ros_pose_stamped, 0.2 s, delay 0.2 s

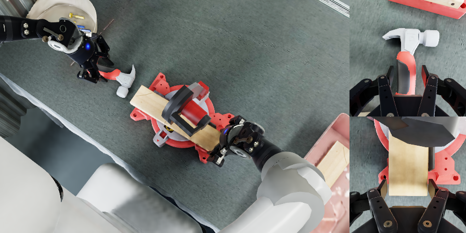R 404 -141 58, 0 29 -96, 100 5 2, 70. L 412 252 26, 12 -41 -91, -96 -29 1, 55. Camera 138 -179 1102, 24 16 -96, 56 -83 0
right_pose: {position: {x: 0.4039, y: -0.1409, z: 0.0580}, orientation: {x: -0.682, y: -0.716, z: -0.109, w: 0.101}}
right_gripper: {position: 0.0698}
left_pose: {position: {x: 0.4120, y: 0.2517, z: 0.0262}, orientation: {x: 0.786, y: -0.579, z: 0.173, w: 0.131}}
left_gripper: {position: 0.0545}

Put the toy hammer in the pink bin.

right_pose: {position: {x: 0.4039, y: -0.1410, z: 0.0580}, orientation: {x: -0.682, y: -0.716, z: -0.109, w: 0.101}}
left_pose: {position: {x: 0.4128, y: 0.2482, z: 0.0165}, orientation: {x: 0.786, y: -0.579, z: 0.173, w: 0.132}}
left_gripper: {position: 0.0149}
